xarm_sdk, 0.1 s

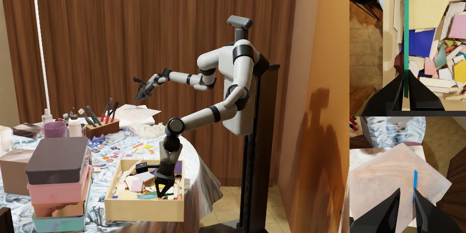R 343 -650 107, 74 3 -67, 4 -100 1, 26. L 520 433 88, 24 -1 -97, -25 -97 -5, 8. Camera 880 1658 856, -30 -89 -34, -95 32 0
right.set_servo_cartesian([343.5, -650.3, 106.6, 179.6, -47.9, 2.6])
right.set_gripper_position(244)
left.set_servo_cartesian([519.5, 432.8, 87.7, -177.2, -13.4, -15.2])
left.set_gripper_position(73)

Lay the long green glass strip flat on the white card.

right.set_servo_cartesian([356.8, -597.1, 129.0, 181.3, -47.9, 14.2])
right.set_gripper_position(248)
left.set_servo_cartesian([519.9, 413.8, 130.2, -177.3, -14.0, -18.7])
left.set_gripper_position(15)
